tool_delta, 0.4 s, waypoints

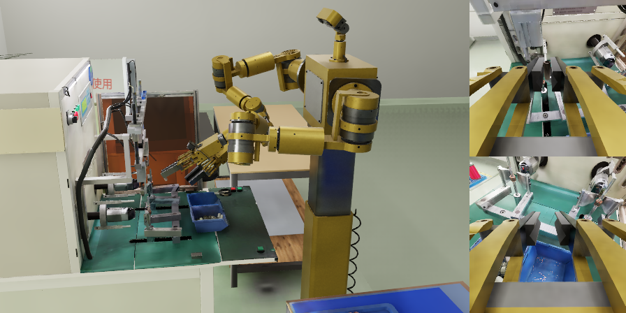R -172 758 1815, -75 56 -36, -48 -7 88, 22. L -241 659 1642, -86 51 -5, -4 2 100, 10. Camera 917, 0 34 94, 100 0 0

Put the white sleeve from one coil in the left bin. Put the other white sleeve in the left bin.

R510588588471534522501 L500500500500500500495
